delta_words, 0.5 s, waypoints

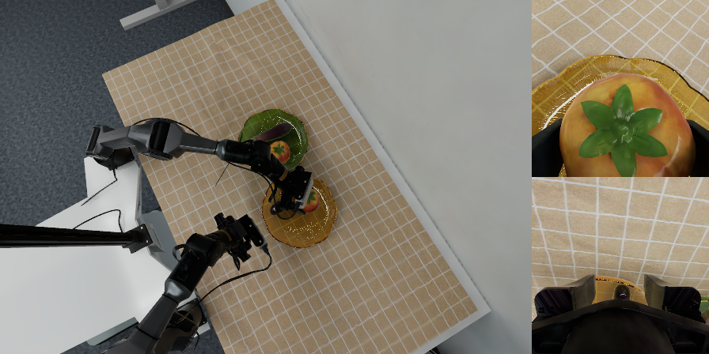R -71 819 31, 28 94 20, -57 -1 82, 55. L 120 830 127, 60 68 -42, -40 -20 -90, 76. Camera 942, 0 97 23, 100 0 0

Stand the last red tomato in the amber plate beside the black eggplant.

R down 1 near 1 tipaway 0 open 1 L right 5 down 30 near 50 tipnear 1 cw 1 tipright 3 close 7
